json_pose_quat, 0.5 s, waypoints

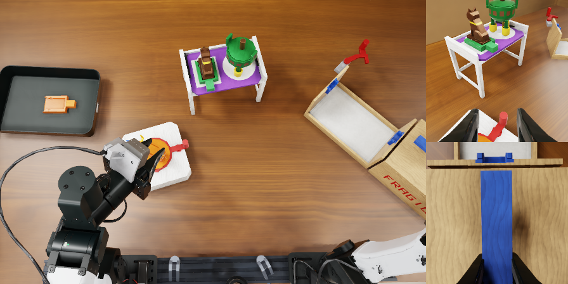R 225 -482 141, 29 29 -91, 70 -71 0, 20. L 239 140 200, 76 -58 -30, -61 -80 -1, 31. Camera 29 22 903, 30 0 -95, -1 -100 0
{"right": {"position": [0.225, -0.482, 0.141], "rotation": [0.081, -0.905, -0.369, -0.195], "gripper": 0.020}, "left": {"position": [0.239, 0.140, 0.200], "rotation": [0.187, 0.764, -0.260, 0.561], "gripper": 0.031}}

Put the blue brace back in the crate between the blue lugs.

{"right": {"position": [0.223, -0.480, 0.145], "rotation": [0.083, -0.906, -0.370, -0.191], "gripper": 0.008}, "left": {"gripper": 0.030}}
